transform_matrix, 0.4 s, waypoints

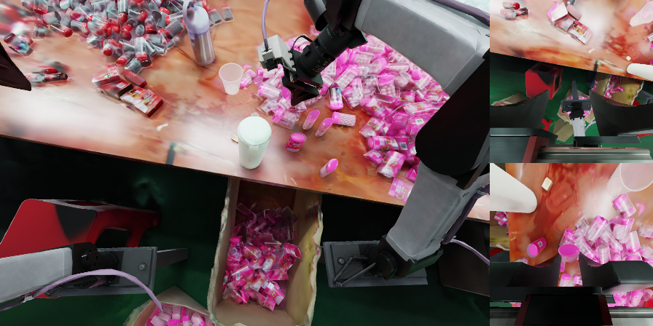R 397 -135 106, -5 48 -88, 100 8 -1, 37. L 276 356 310, 48 -2 -88, -2 -100 1, 87. Camera 52 1 558, 34 -2 -94, -3 -100 1
right matrix: -0.066 0.997 -0.046 0.397 0.873 0.080 0.480 -0.135 0.483 -0.009 -0.876 0.106; gripper: 0.037
left matrix: 0.879 -0.025 0.475 0.276 -0.016 -1.000 -0.022 0.356 0.476 0.011 -0.880 0.310; gripper: 0.087

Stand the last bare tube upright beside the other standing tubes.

right matrix: 0.182 0.962 0.203 0.340 0.567 -0.271 0.778 -0.216 0.803 -0.026 -0.595 0.145; gripper: 0.026
left matrix: 0.878 -0.027 0.477 0.276 -0.018 -1.000 -0.023 0.356 0.478 0.012 -0.879 0.310
